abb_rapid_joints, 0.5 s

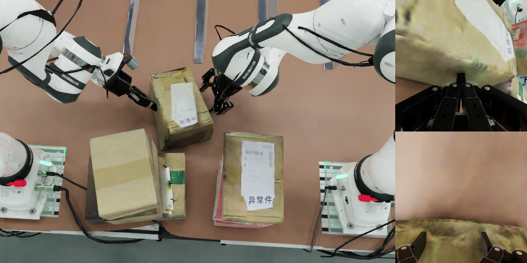R joints 30 24 30 -134 78 165 47, 243 -28 43, -18 53 -83, -92 -39 -5, 78. L joints -55 11 15 -153 -98 126 96, 206 132 72, -30 -75 -59, -62 -32 72, 1. Camera -231 -14 1160, 31 0 -95, 4 -100 1
T_ROB_R: MoveAbsJ [30.5,23.5,29.9,-134.0,78.2,165.0,46.9], vmax, fine, tool0;
T_ROB_R: g_MoveTo 78.3;
T_ROB_L: MoveAbsJ [-55.2,10.7,14.5,-153.1,-98.3,126.4,95.9], vmax, fine, tool0;
T_ROB_L: g_MoveTo 0.7;

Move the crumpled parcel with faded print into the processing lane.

T_ROB_R: MoveAbsJ [31.4,19.7,30.6,-133.6,74.8,162.5,54.7], vmax, fine, tool0;
T_ROB_R: g_MoveTo 78.9;
T_ROB_L: MoveAbsJ [-55.3,4.1,14.8,-153.4,-94.6,126.7,89.0], vmax, fine, tool0;
T_ROB_L: g_MoveTo 0.4;
